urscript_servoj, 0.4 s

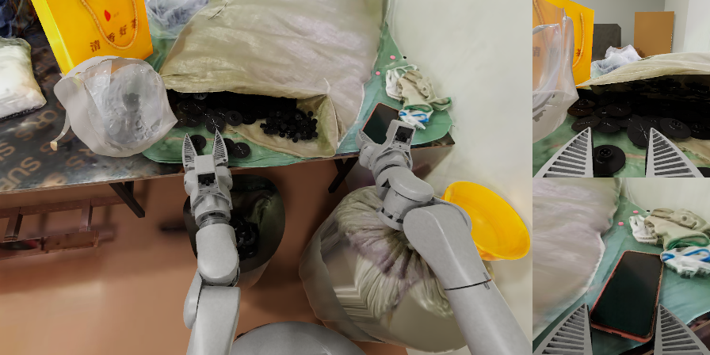R joints -27 4 -9 -71 16 -31 -35, 769 -251 18, 79 -32 -52, -36 -93 4, 76. L joints 39 2 9 -68 -7 -2 15, 764 219 39, 98 11 -18, 11 -99 1, 63. Camera 340 158 601, 47 -14 -87, -10 -99 10
servoj([-0.4702, 0.0649, -0.1516, -1.2362, 0.2723, -0.5486, -0.6181]) # right
rq_move(93) # right
servoj([0.6888, 0.0324, 0.1649, -1.1876, -0.1161, -0.0304, 0.2573]) # left
rq_move(122) # left

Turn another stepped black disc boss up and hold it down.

servoj([-0.4925, 0.0684, -0.1544, -1.2721, 0.2700, -0.5619, -0.6251]) # right
rq_move(128) # right
servoj([0.7721, 0.2210, 0.1471, -1.2999, -0.2141, -0.0074, -0.1032]) # left
rq_move(120) # left
